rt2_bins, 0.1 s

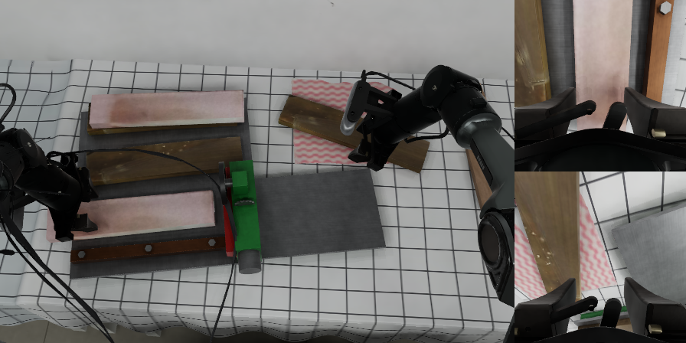R 433 -133 85, 11 41 -90, -97 24 -1, 51. L 277 322 69, 3 -18 -98, -98 -18 0, 53. Camera -12 -8 876, 43 6 -90, 8 -100 -2

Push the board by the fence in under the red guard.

0 123 136 133 129 126 130 140 126 136 127 129 128 128 143
